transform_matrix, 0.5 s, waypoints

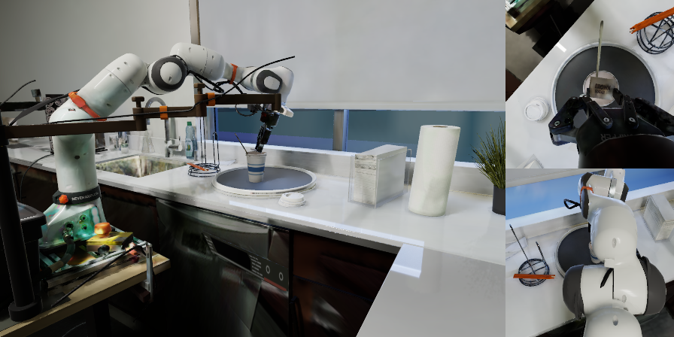R 656 -193 159, -25 23 -94, 69 72 0, 54. Camera -407 -1067 395, 74 63 -23, 65 -76 -2
matrix: -0.680 0.689 -0.252 0.656 0.648 0.725 0.235 -0.193 0.344 -0.003 -0.939 0.159; gripper: 0.054

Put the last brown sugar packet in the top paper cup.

matrix: -0.681 0.688 -0.252 0.656 0.647 0.726 0.234 -0.193 0.344 -0.004 -0.939 0.158; gripper: 0.068
